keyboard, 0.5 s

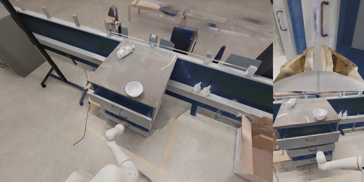R -111 1183 419, 37 62 69, 29 -78 55, 12. Camera 814, 0 83 56, 100 0 0

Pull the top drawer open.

> a52 r98 s37 i1 z15
